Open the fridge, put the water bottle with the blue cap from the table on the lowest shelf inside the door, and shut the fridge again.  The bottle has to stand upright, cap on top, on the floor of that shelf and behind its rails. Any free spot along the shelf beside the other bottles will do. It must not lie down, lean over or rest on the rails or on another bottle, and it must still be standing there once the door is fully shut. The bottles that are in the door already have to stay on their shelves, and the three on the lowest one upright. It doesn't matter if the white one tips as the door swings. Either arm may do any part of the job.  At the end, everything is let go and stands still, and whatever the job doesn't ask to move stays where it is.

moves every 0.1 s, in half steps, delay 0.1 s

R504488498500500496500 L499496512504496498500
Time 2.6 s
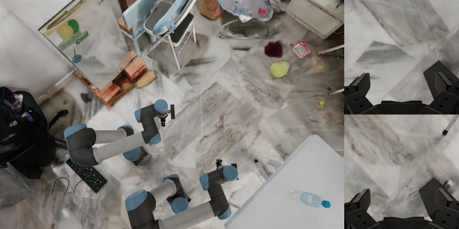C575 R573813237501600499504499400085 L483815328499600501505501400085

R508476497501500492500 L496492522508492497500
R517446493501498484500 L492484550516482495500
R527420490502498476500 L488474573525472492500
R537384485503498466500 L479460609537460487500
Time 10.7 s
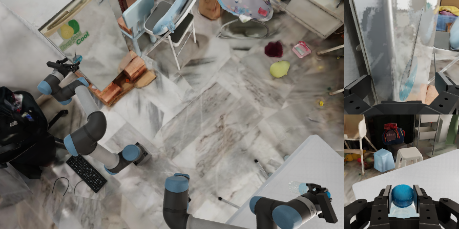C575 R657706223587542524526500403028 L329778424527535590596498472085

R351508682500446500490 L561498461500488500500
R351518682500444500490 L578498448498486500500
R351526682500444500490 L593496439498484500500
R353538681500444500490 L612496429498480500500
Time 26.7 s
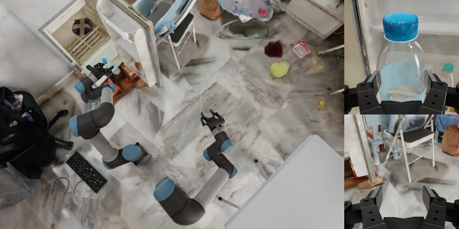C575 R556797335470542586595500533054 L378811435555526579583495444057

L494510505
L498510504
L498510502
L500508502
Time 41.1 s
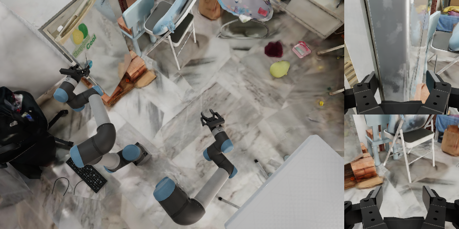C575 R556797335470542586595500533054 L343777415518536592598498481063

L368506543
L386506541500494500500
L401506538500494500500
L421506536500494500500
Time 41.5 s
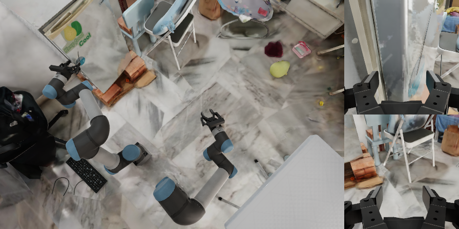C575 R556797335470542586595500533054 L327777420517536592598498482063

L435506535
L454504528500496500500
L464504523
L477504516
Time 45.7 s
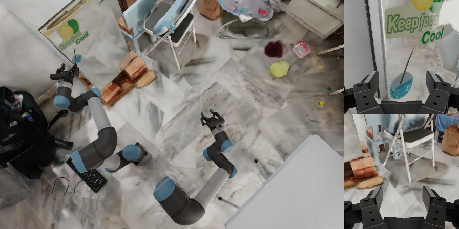C575 R556797335470542586595500533054 L333760405490519598599499511063

done
